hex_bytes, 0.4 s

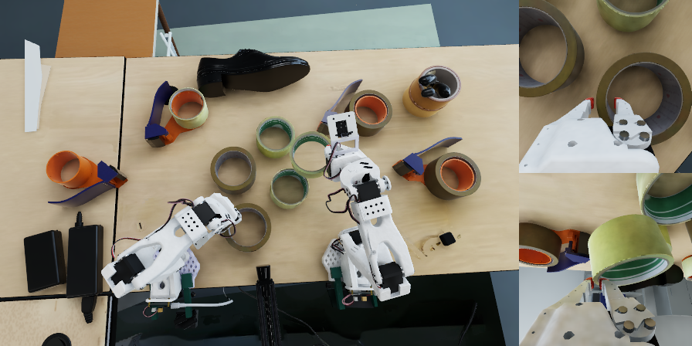R 146 565 206, -14 70 70, -98 1 -21, 6. L -44 646 89, 21 96 17, 62 1 -79, 22. Camera 696, 2 96 26, 100 -2 0

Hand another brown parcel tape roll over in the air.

800800800800800800FFF8027FA85B7FF7F8802CED
